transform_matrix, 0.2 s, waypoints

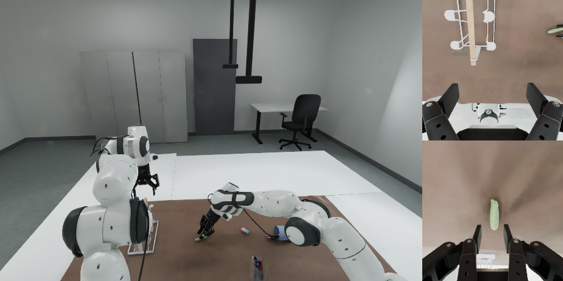R 558 168 32, -16 55 -82, -97 -26 1, 36. L 513 436 337, -15 -3 -99, 5 -100 3, 88. Camera -411 180 976, 93 -7 -36, -7 -100 0
right matrix: 0.209 -0.965 -0.156 0.558 -0.793 -0.261 0.551 0.168 -0.572 0.009 -0.820 0.032; gripper: 0.036
left matrix: 0.987 0.051 -0.151 0.513 0.046 -0.998 -0.035 0.436 -0.152 0.027 -0.988 0.337; gripper: 0.088

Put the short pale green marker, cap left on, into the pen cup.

right matrix: 0.212 -0.965 -0.154 0.557 -0.792 -0.262 0.551 0.167 -0.572 0.005 -0.820 0.032
